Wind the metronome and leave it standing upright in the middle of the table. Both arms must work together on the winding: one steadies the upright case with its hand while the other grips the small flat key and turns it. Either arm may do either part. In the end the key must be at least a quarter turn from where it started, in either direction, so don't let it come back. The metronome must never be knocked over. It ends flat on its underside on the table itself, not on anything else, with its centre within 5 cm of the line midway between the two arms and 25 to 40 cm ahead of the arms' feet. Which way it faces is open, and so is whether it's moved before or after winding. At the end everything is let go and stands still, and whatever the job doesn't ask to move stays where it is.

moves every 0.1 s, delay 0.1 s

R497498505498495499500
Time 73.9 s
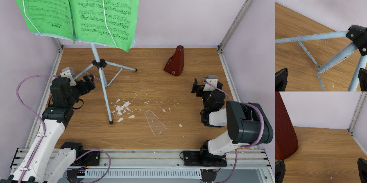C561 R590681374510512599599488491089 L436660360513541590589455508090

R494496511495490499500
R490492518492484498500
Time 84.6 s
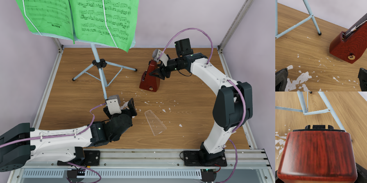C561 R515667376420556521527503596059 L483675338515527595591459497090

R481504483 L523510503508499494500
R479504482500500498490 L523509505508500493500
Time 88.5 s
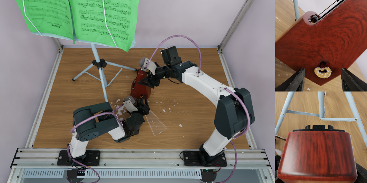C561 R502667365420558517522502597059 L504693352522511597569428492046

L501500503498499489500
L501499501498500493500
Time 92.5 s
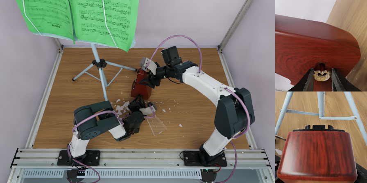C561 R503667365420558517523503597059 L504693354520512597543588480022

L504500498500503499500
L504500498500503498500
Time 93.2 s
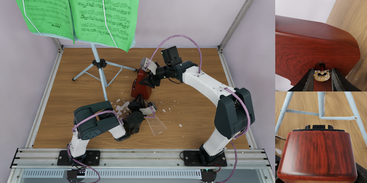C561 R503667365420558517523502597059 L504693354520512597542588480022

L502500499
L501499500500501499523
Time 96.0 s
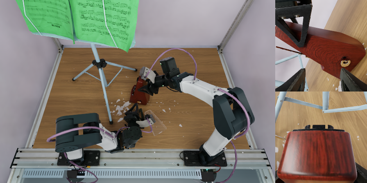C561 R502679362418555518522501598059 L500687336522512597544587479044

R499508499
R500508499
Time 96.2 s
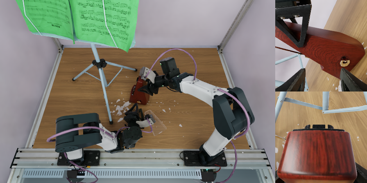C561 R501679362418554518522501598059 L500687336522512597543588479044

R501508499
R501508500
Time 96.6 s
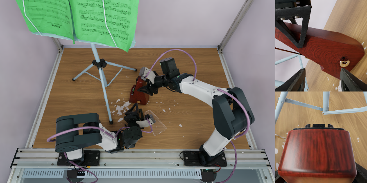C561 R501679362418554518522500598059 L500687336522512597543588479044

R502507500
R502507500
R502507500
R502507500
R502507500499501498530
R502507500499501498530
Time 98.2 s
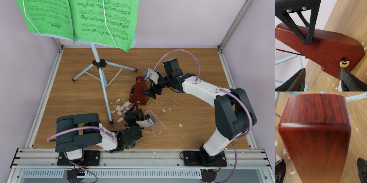C561 R508680362420558519524502597088 L500687336522512597543588479044

R519470485502496503500
R503484486500495503500
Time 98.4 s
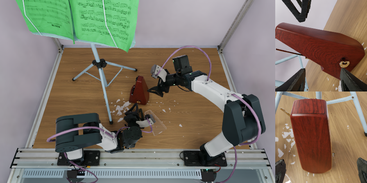C561 R516674362421557522527499596088 L500687336522512597544588479044

R498491488499495502500
R498490491499496503500
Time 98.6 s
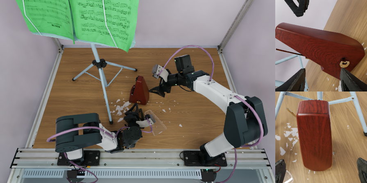C561 R516673361421557521526500597088 L500687336522512597544588479044

R497489493500496503500
R497489494501497503500
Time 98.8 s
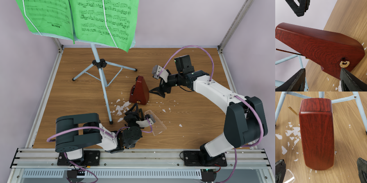C561 R516673360420557520524501597088 L500687336522512597544588479044

R498489497501498503500
R499489499502499502500
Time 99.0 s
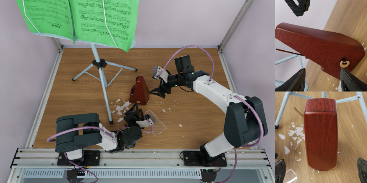C561 R516673359420557518523502597088 L500687336522512597544588479044

R499491501
R500494502
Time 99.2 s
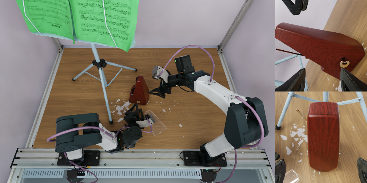C561 R516672358419555517522502598088 L500687336522512597544588479044

R500496503
R500497503
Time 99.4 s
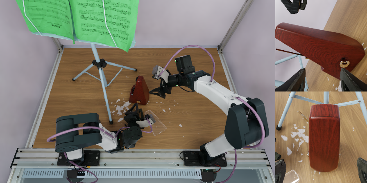C561 R516671358418555517522502598088 L500687336522512597544588479044

R500497503
R500498503
R500499502
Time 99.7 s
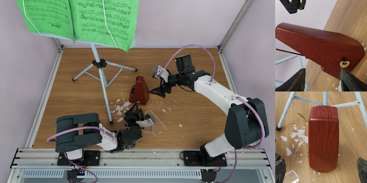C561 R516671358418555518522501598088 L500687336522512597544588479044

hold
hold
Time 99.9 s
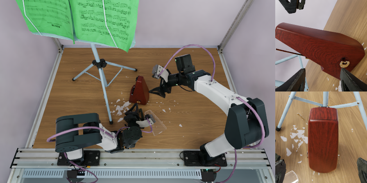C561 R516671358418555518522501598088 L500687336522512597544588479044

hold
hold
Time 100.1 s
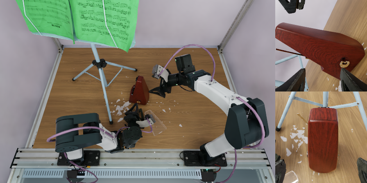C561 R516670358418555518522501598088 L500687336522512597544588479044

hold
hold
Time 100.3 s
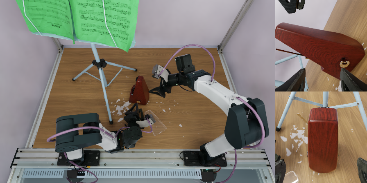C561 R516670358418555518522501598088 L500687336522512597544588479044

hold
hold
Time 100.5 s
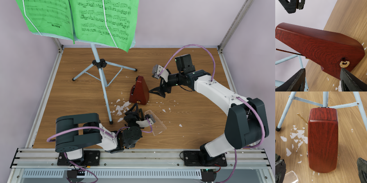C561 R516670358418555518522501598088 L500687336522512597544588479044

hold
hold
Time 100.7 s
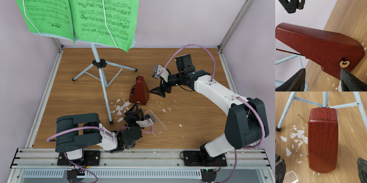C561 R516670358418555518522501598088 L500687336522512597544588479044

hold
hold
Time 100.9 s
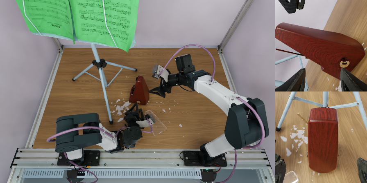C561 R516670358418555518522501598088 L500687336522512597544588479044

done
